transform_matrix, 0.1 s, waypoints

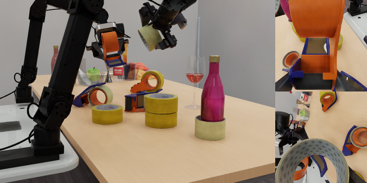R 392 -75 277, 8 86 -50, 31 -50 -81, 85. L 312 102 203, -9 -86 -51, -96 21 -17, 60. Camera -103 -1048 288, 41 89 -18, 91 -42 0
right matrix: 0.949 0.305 0.076 0.392 0.093 -0.502 0.860 -0.075 0.301 -0.809 -0.505 0.277; gripper: 0.085
left matrix: -0.254 -0.963 -0.093 0.312 -0.473 0.207 -0.856 0.102 0.844 -0.174 -0.508 0.203; gripper: 0.060

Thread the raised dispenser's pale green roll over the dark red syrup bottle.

right matrix: 0.841 0.467 0.273 0.399 0.087 -0.614 0.785 -0.156 0.534 -0.636 -0.557 0.287; gripper: 0.043
left matrix: -0.250 -0.964 -0.088 0.312 -0.473 0.201 -0.858 0.102 0.845 -0.173 -0.506 0.203; gripper: 0.019
